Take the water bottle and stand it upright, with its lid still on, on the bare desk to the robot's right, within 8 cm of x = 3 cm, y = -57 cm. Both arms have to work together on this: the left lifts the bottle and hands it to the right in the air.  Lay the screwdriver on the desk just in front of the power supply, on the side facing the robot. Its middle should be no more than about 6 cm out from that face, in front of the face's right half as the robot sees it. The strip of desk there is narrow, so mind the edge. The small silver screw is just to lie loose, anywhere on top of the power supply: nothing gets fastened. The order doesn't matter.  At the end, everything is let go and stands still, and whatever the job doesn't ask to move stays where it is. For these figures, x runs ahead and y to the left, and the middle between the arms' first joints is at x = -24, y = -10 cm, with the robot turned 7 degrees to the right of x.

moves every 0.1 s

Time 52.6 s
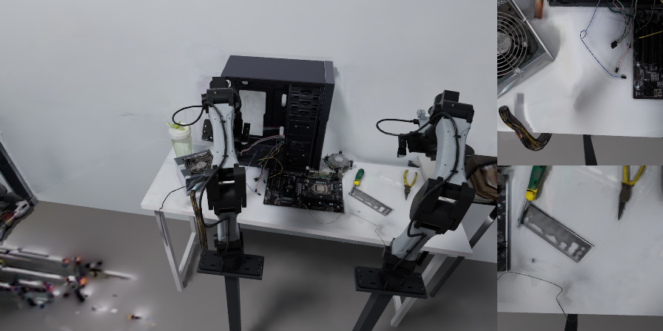C542 R634668450504591542599503485098 L488666467507589546599499487098

R497506501498498500495 L499496505502499500500
R493512503497496499495 L498492509504497500500
R486527506493491499486 L495482521509494500486
R481537510491488498488 L492472531514490500486
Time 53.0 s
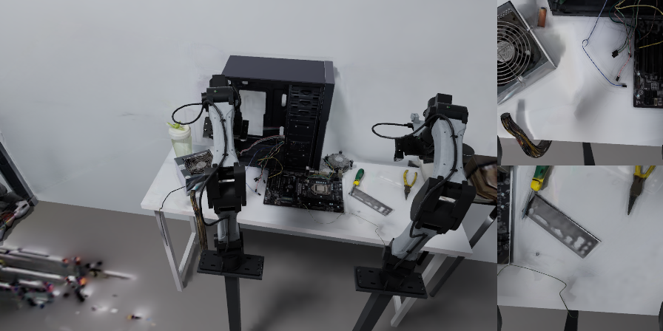C542 R630674451501593538600503491085 L487664471506586550599499489088

R476549512487483497478 L488463540518486500479
R472557514485481496483 L486459544520484500486
R470561514484479495476 L486461542519484500483
R470562514484478495483 L488465537517485500489
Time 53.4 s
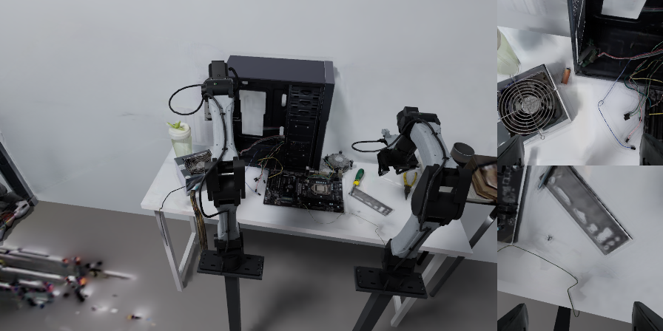C542 R619693455496598520599502512054 L483652486497573568600500504063

R471561513485478495477 L491473527512488500491
R472561513485479495484 L493479519509490500500
R477560509487481496484 L496486511506493500500
R482559506489484496491 L498490506504496500500
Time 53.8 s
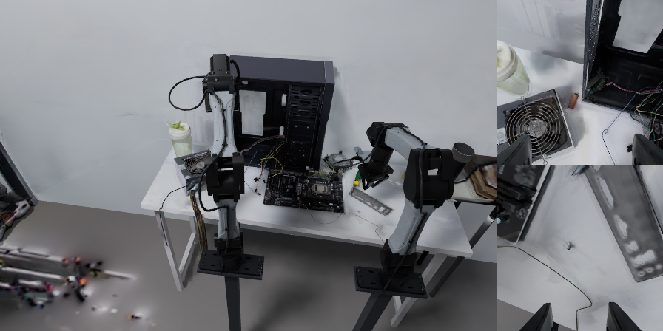C542 R610715459496600503594503533029 L481648492491568573599500512057

R490551501493489497493 L499492503503498500500
R495544498496492498500 L500493503503499500500
R500531497498495499500 L500493503503499501500
R501523497499497499500 L500494503
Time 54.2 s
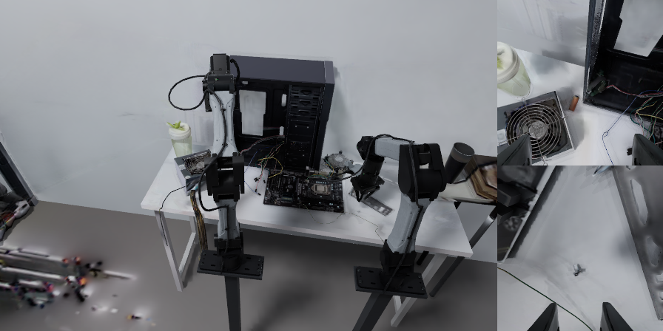C542 R608728459497600498592503539025 L481647492490567574599499513057

R501513499 L500495502
R501507500 L500497501
R501503501 L500498501
R501503502 L501499500
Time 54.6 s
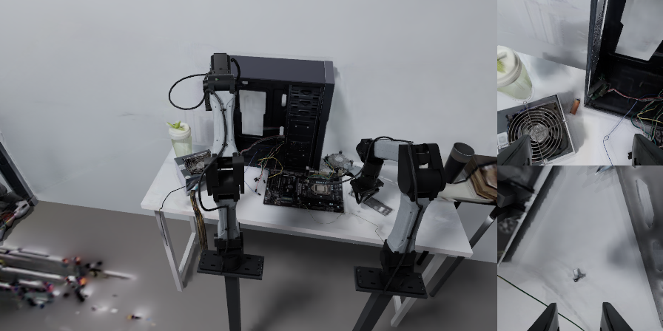C542 R608730458498600498592503540025 L481646493490566574599500514057

R501503501
R500502500
hold
hold
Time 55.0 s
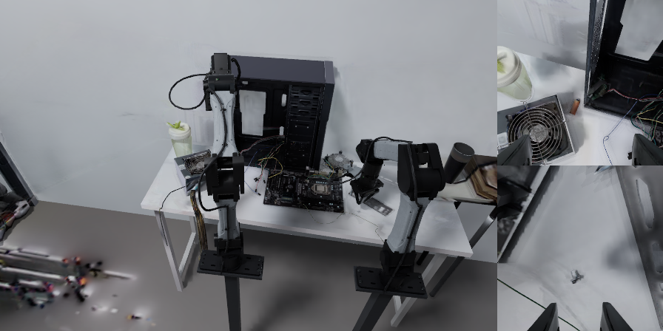C542 R608731458498600497591503541025 L481646493490566574599500514057

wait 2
R499505500
R499510500
R498517498
R498519498
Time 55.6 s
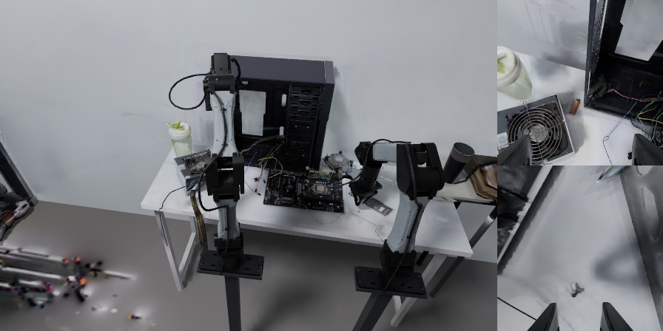C542 R608735459498600499591502541025 L481646493490566574599500514057

R498518497
R499511498
R500508497
R500508497
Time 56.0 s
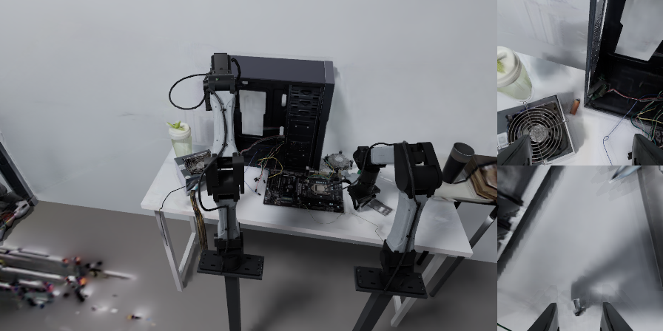C542 R607739458498600498591502542025 L481646493490566574599500514057

R501508496
R501508495
R502507495
R502506496
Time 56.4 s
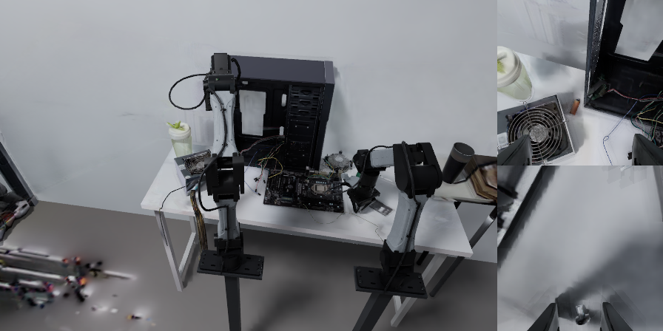C542 R607742457498600498591503542025 L481646493490566574599500514057

R502504497
R502504498
R502503498
R501502498
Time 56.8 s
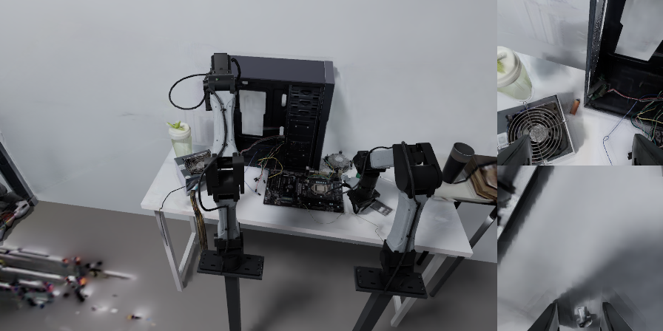C542 R607742456498600498591502542025 L481646493490566574599500514057

R501502498
R501502498
R502502498
R502502498
R501502498
R501502498
R501501499499501500475
R500500500499501500475
R499500500499501501494
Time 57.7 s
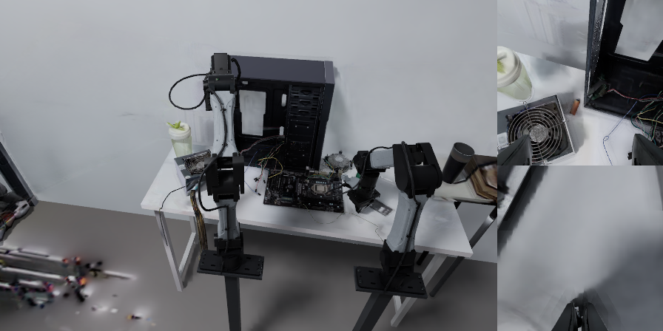C542 R608742457499600498591501542006 L481646493490566575599500514057

R499500500499501501494
R499500500499501501494
hold
R499495500
R498490500
R492475504501500502494
R485462509504500503494
R471447519510499505494
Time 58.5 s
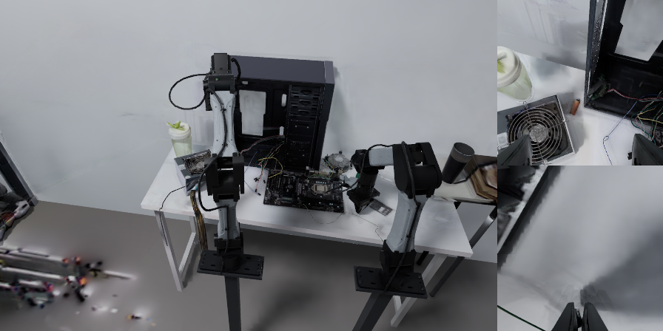C542 R606738455500600493590503544006 L481646493490566575599500514057

R460437524514500508494
R446440527517499511494
R438448526518500514494
R430460523517499516494
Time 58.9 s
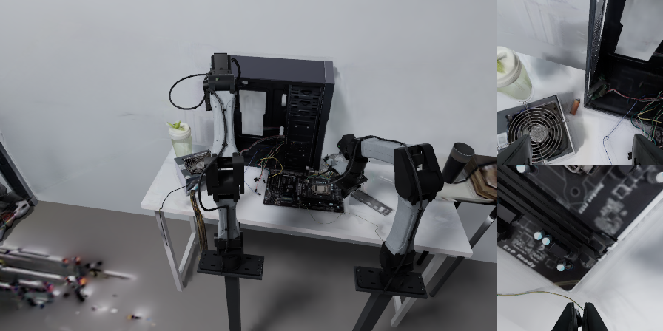C542 R589725461493599507586503551006 L481646493490566575599500514057

R425467524518499518494
R422469525518499519494
R422471522517499519494
R422473522516498518494
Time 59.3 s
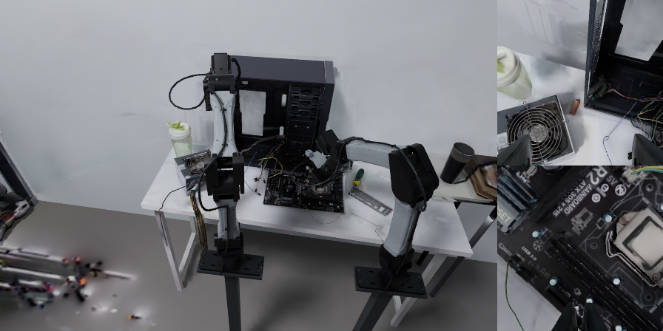C542 R564719469475593528581505558006 L481646493490566575599500514057

R423477521515498518494
R424481521514498517494
R425482520513498516494
R425481522513497516494
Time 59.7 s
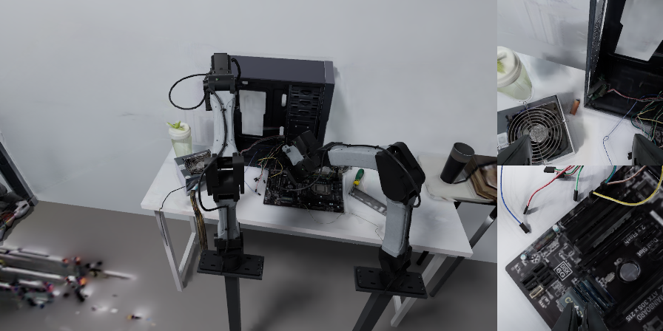C542 R537716475457580541575507566006 L481646493490566575599500514057

R426480523514497516494
R427480523515497515494
R427480523515497514494
R427480523515497514494
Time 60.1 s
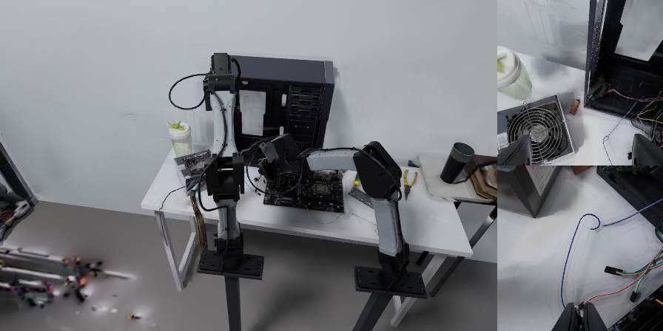C542 R511713482441564550568506573006 L481646493490566575599500514057

R427480524515497515494
R428480524515497515494
R429481524514496514494
R433486526512497512494
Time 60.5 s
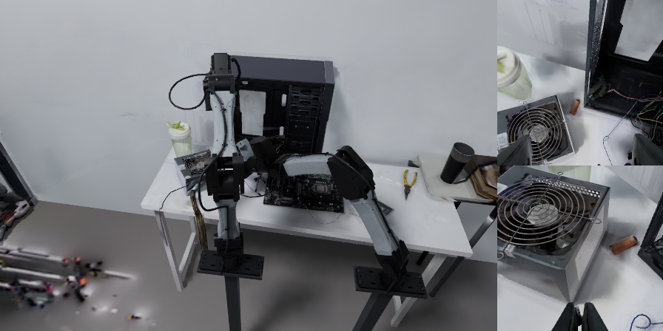C542 R486710489430545555563504578006 L481646493490566575599500514057

R437489528511497510494
R449494528509499507494
R460498526506500505494
R474498520504500503494
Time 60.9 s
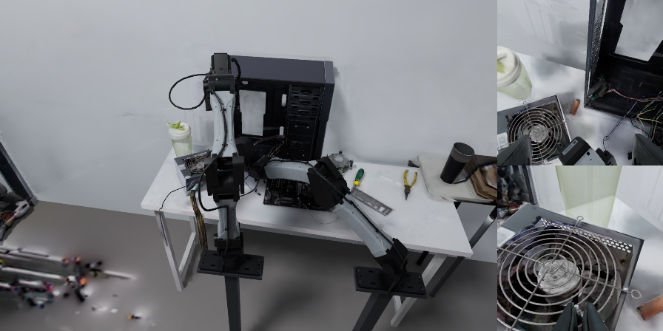C542 R468713497426536556561502579006 L481646493490566575599500514057

R482495516503500503494
R491491510
R495488506
R499489504
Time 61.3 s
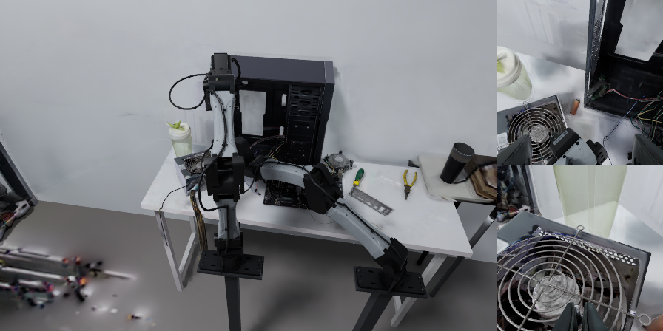C542 R465713500425535557561501580006 L481646493490566575599500514057

R499491503
R499493503
R499492503
R500494503
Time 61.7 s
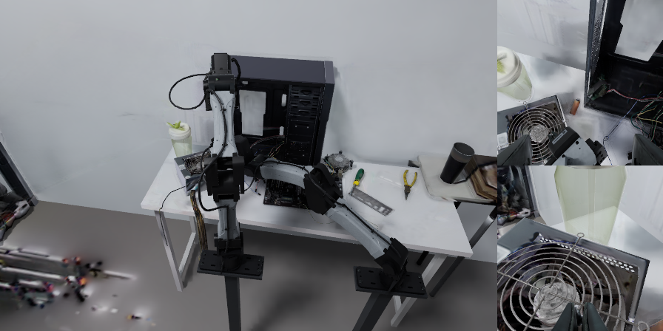C542 R465712500425534557561501580006 L481646493490566575599500514057

R500497502
hold
hold
hold
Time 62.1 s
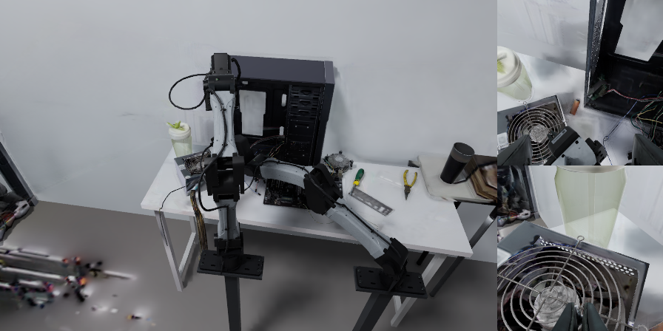C542 R464711500425533557561501580006 L481646493490566575599500514057

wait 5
R501504498
R502508497
R504515495
R505517494
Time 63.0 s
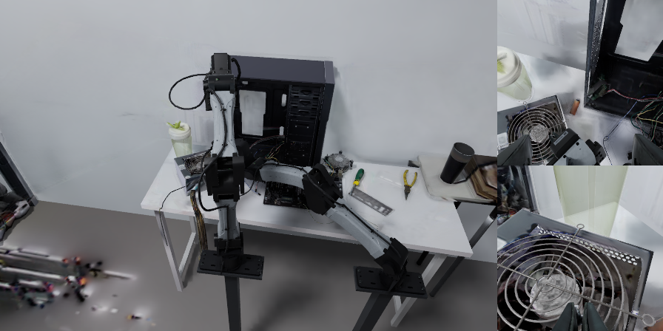C542 R465717500425534557561501580006 L481646493490566575599500514057

R505508494
R504495495
R505498495
R505501495
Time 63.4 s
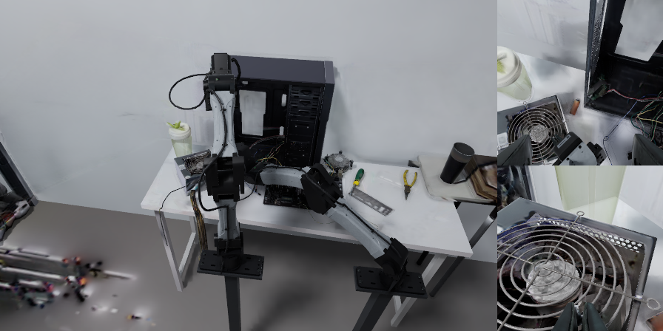C542 R465719500424532557561501580006 L481646493490566575599500514057

R504504495
R504504494
R504506495
R504508495498501498494
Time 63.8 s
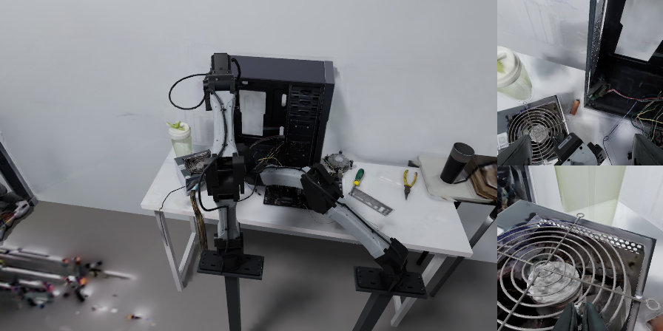C542 R465719500424531557561501580006 L481646493490566575599500514057

R504508495498501498494
R504508495498501497494
R504508495498501497494
R504508495498501497494
R504508495497501497494
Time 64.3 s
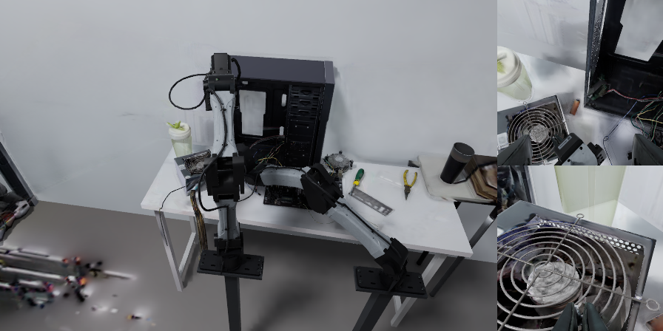C542 R465719500424531558561501579006 L481646493490566575599500514057

R504508495497501497494
R503508495498500498494
R502507496
R501507497
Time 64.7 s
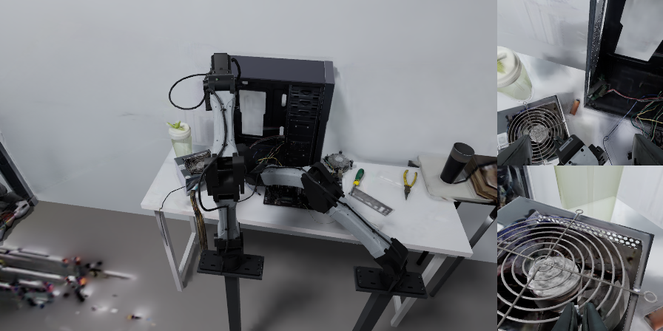C542 R466719499425532558561501579006 L481646493490566575599500514057

R501507498
R500507498
R500503499
R500500501
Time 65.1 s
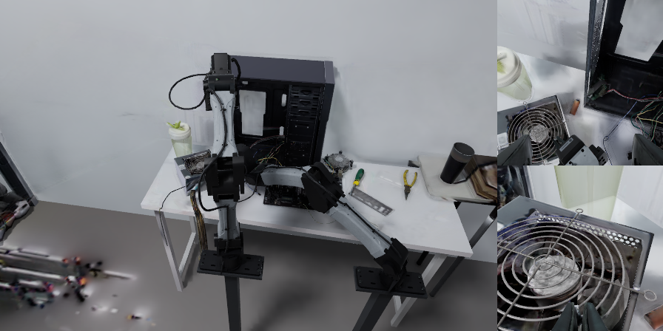C542 R466719499425532558561501579006 L481646493490566575599500514057

R499500501499500499518
R499499501499500499518
R499498500500499500513
R498498499
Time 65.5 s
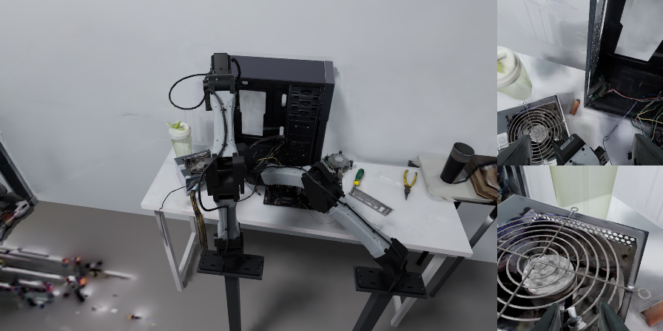C542 R467719499426533559563500578022 L481646493490566575599500514057

R498500499
R498500499
R501495498
R504491497
R517485495498501500500
R530478496498503500500
R548473499498508501500
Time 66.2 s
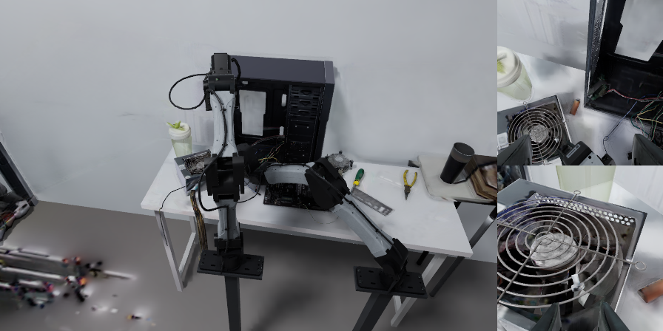C542 R472719495427539557562501578022 L481646493490566575599500514057

R562468504498511502500
R575466510497517503500
R581456515499522506500
R581450515500526508500
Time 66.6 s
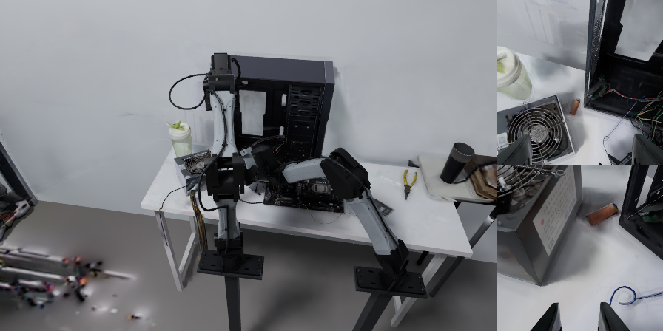C542 R493723492437550559570504571022 L481646493490566575599500514057

R581453512499529507500
R582460511498531506506
R584467510497532505506
R586470510497533504506
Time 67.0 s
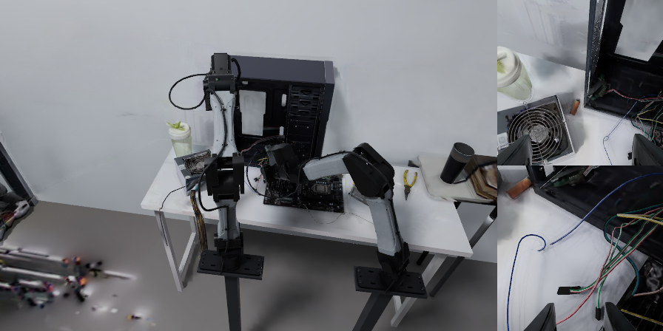C542 R522720490459559570588507546028 L481646493490566575599500514057

R586471510498533504500
R586471510499533504500
R585472509499533504500
R585474508499533503505
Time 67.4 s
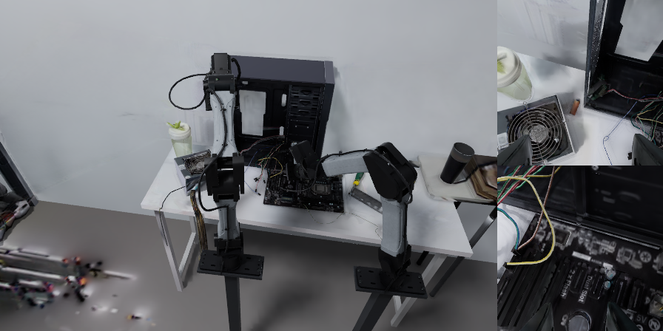C542 R550720489484569571598506517032 L481646493490566575599500514057

R585475507500533503505
R584475506500532502500
R584476506500532502500
R583478506501531501500
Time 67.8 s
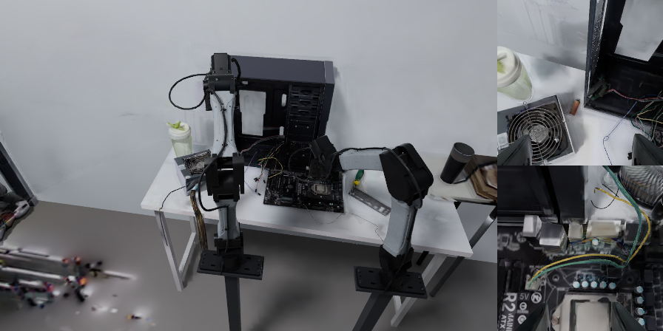C542 R577720487508577564599502485035 L481646493490566575599500514057

R583480506501530501500
R577488507502526500506
R571494509503523500506
R558502510504516499500
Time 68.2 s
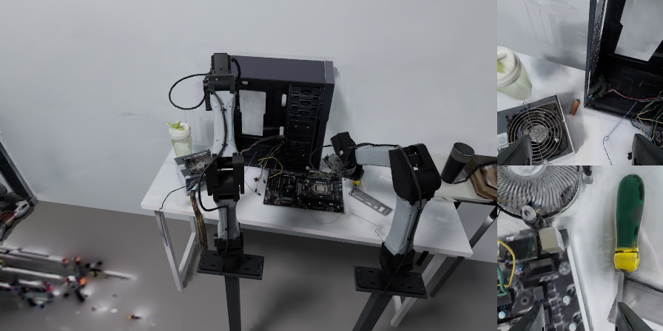C542 R599721487523580555593499462040 L481646493490566575599500514057

R548510510504511499500
R532511511505506499500
R522511510503502499500
R512505508503500499500
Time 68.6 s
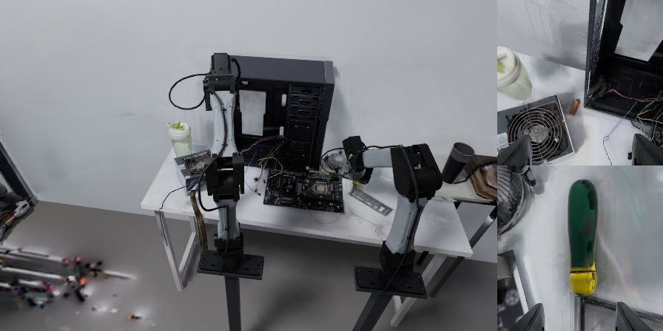C542 R610727488528580553589500453040 L481646493490566575599500514057

R508498509504500499500
R506494509504501499500
R506493509504501498500
R506493509504501498500
